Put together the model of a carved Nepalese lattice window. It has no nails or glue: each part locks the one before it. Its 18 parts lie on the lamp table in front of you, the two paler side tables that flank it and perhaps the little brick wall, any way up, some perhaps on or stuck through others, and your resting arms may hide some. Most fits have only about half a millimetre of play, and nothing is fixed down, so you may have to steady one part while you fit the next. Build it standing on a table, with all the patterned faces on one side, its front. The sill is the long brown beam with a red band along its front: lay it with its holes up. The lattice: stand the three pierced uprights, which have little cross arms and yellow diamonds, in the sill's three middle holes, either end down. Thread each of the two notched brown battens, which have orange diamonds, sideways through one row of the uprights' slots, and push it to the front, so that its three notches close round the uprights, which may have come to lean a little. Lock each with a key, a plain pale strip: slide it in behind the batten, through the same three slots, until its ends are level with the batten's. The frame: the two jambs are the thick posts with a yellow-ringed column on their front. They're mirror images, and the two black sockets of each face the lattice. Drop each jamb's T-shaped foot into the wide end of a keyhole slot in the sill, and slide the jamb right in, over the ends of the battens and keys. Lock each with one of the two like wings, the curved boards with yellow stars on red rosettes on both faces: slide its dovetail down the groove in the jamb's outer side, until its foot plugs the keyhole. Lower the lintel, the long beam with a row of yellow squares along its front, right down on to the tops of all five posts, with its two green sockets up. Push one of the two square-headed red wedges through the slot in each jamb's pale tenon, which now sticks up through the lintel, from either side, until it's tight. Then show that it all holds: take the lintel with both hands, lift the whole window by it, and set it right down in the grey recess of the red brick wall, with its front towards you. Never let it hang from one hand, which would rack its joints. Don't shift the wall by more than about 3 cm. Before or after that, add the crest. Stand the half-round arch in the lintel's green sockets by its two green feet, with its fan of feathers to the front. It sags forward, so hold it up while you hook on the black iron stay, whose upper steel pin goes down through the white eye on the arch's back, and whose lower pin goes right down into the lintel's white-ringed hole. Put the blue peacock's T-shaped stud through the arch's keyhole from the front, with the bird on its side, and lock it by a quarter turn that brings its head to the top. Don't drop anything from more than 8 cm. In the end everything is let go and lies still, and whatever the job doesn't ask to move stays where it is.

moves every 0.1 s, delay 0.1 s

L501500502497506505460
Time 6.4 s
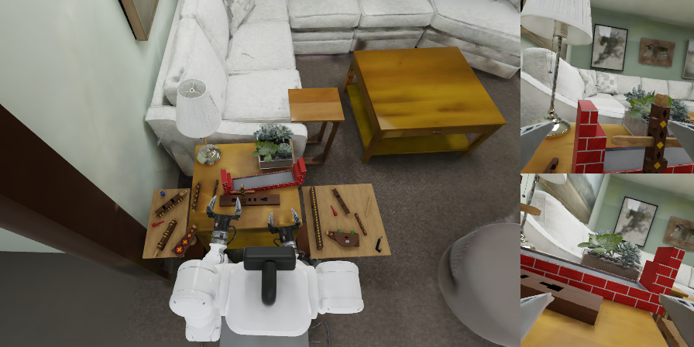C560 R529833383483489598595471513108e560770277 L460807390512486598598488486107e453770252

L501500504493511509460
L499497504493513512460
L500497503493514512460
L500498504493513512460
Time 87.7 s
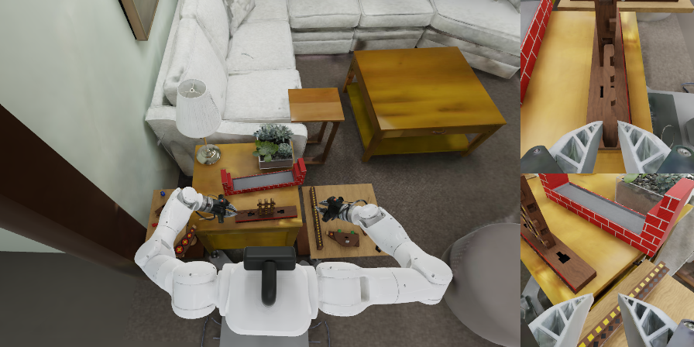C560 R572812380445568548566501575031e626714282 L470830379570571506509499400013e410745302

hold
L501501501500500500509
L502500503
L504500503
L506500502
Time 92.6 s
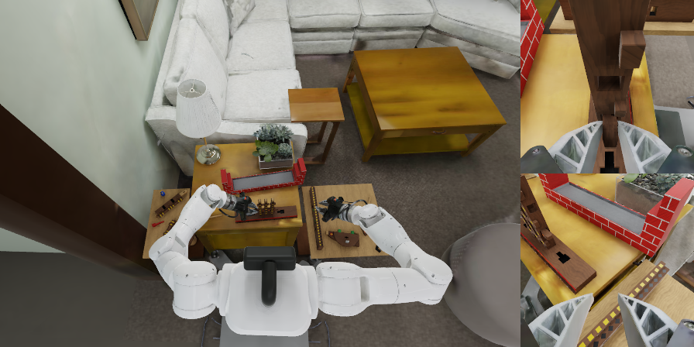C560 R572812380445568548566501575031e626714282 L497830382570571506509499400013e420750307

hold
hold
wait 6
L500500499500500500490
L499501498
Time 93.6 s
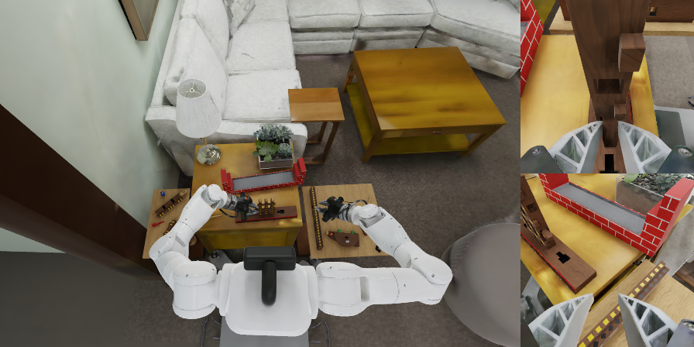C560 R572812380445568548566501575031e626714282 L498830382570571506509499400013e420750307

L498501497
L498501496
L499500495
L500500495
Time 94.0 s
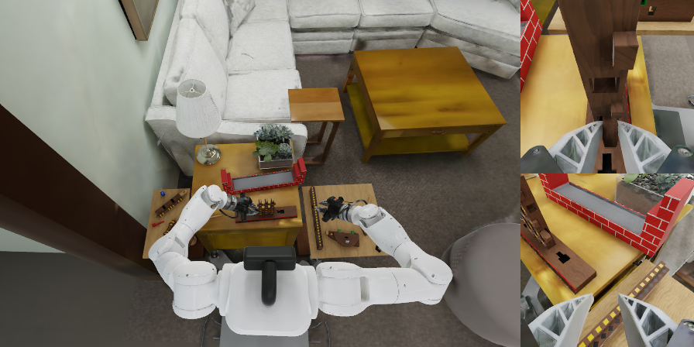C560 R572812380445568548566501575031e626714282 L498830381570571506509500400013e419750307

L498501496
L496501497
L499501499
L503501500
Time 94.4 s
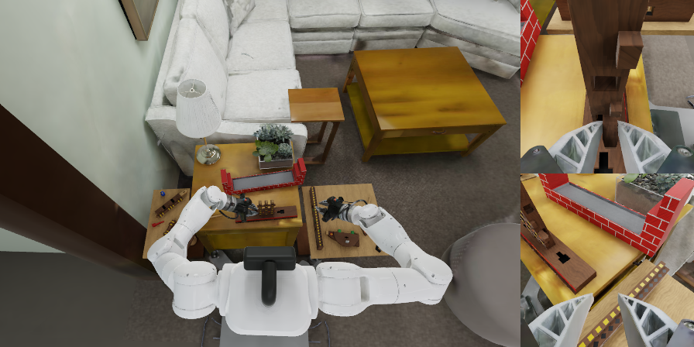C560 R572812380445568548566501575031e626714282 L497830380570571506509500400013e418750306

L504501500
L500501500
L497501499
L497501499
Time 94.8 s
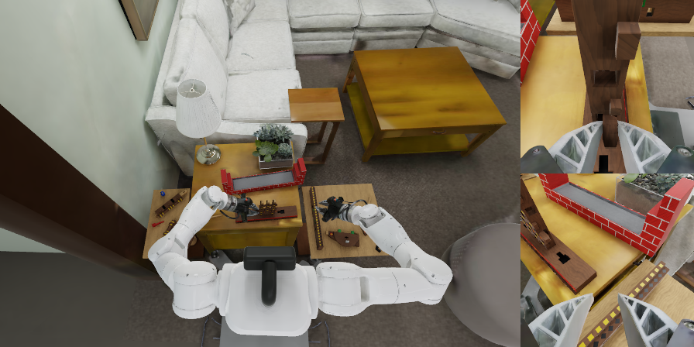C560 R572812380445568548566501575031e626714282 L498830380570571506509500400013e419750306

L497501499
hold
hold
hold
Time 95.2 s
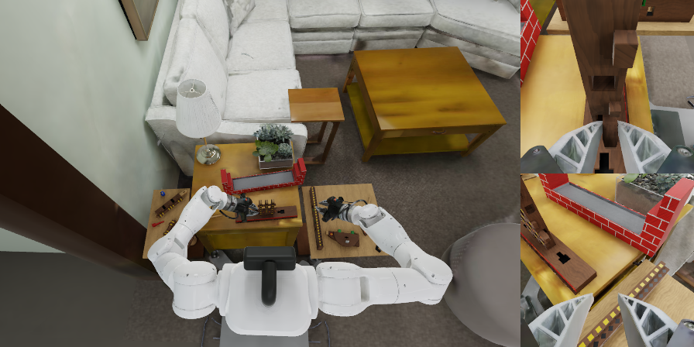C560 R572812380445568548566501575031e626714282 L498830380570571506509500400013e419750306

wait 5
R512501510501507500487
R523503520501514500487
R520504516500512499493
R520505514499512500500
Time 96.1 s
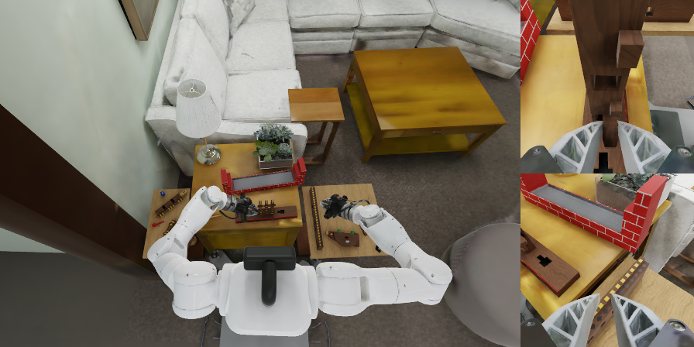C560 R578813385451568555574500567018e625714281 L498830380570571506509499400013e419750306

R525506517499515501500
R521505513500512500500
R521506510499511500500
R528508511499515500500
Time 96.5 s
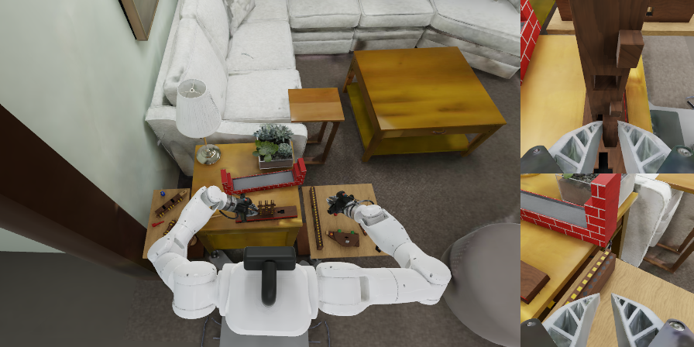C560 R587814390462569562585500552018e625715282 L498830380570571506509499400013e419750306

R523506510499512500500
R522508505498511500500
R530509507498515500500
R524508504498512500500
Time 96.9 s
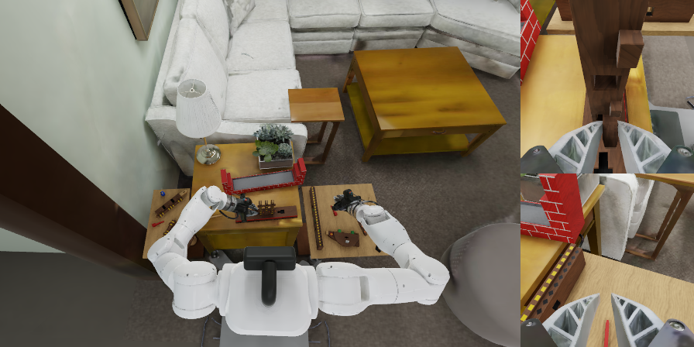C560 R599817394475570567594501535018e625717282 L497830380570571506509499400013e419750306

R522509501498512500500
R529511501497515500500
R524510499497511500500
R523510497497511500500
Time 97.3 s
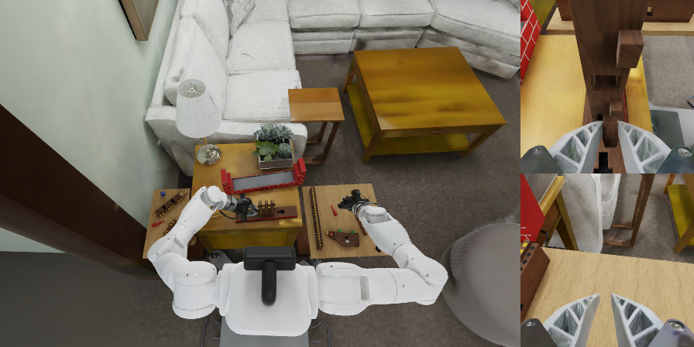C560 R610821395488572568599501516018e624718282 L497830380570571506509499400013e419750306

R528513495496515500500
R522511495496512500500
R520512493496511501500
R526514490495514501500
